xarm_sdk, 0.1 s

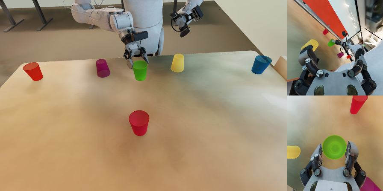R 338 -17 112, 74 35 -57, 43 -90 0, 78. L 80 202 196, 93 -33 14, -32 -57 76, 119. Camera 992 1 552, -71 -1 -70, 2 100 -3
right.set_servo_cartesian([338.3, -17.1, 112.0, -179.9, -55.3, 25.3])
right.set_gripper_position(553)
left.set_servo_cartesian([80.3, 202.2, 195.8, 79.4, -39.6, 77.4])
left.set_gripper_position(844)

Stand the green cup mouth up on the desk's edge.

right.set_servo_cartesian([275.7, -60.1, 109.2, -180.1, -54.6, 24.0])
right.set_gripper_position(392)
left.set_servo_cartesian([80.3, 202.2, 195.8, 79.3, -39.6, 77.4])
left.set_gripper_position(850)
